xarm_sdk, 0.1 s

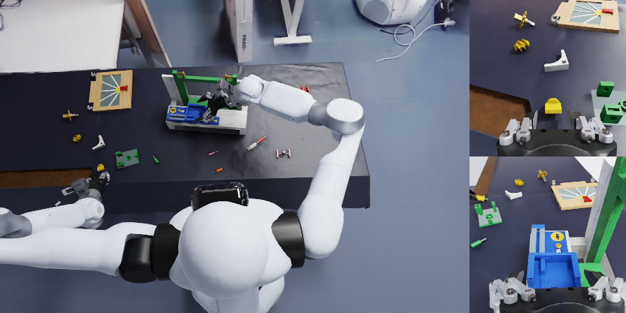R 568 101 118, 15 76 -63, 98 -19 1, 89. L 368 538 30, 72 21 -66, 27 -96 0, 47. Camera -28 -21 1167, 34 -2 -94, -9 -100 -1
right.set_servo_cartesian([567.8, 101.0, 117.7, 179.5, -50.7, 79.6])
right.set_gripper_position(844)
left.set_servo_cartesian([367.8, 538.2, 30.2, -179.7, -48.3, 15.6])
left.set_gripper_position(444)

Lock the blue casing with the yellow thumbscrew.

right.set_servo_cartesian([568.0, 100.8, 117.4, 179.5, -50.8, 79.7])
right.set_gripper_position(850)
left.set_servo_cartesian([375.0, 538.8, 25.9, -180.0, -49.3, 15.8])
left.set_gripper_position(437)
